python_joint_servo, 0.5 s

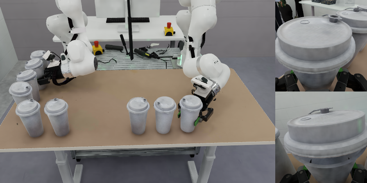R joints 28 13 -10 -140 -65 96 156, 409 -526 59, -3 -97 -26, -100 3 0, 68. L joints -18 35 12 -104 -131 133 143, 773 206 62, 72 -65 -26, -67 -74 0, 68. Camera 1487 -26 729, -81 3 -58, 4 100 0
right.servo_j([0.491, 0.230, -0.174, -2.446, -1.127, 1.670, 2.715])
right.gripper.move(0.068)
left.servo_j([-0.317, 0.615, 0.213, -1.808, -2.280, 2.323, 2.504])
left.gripper.move(0.068)

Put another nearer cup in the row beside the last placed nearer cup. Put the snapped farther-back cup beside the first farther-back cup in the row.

right.gripper.move(0.029)
left.servo_j([-0.316, 0.618, 0.213, -1.809, -2.290, 2.317, 2.512])
left.gripper.move(0.028)
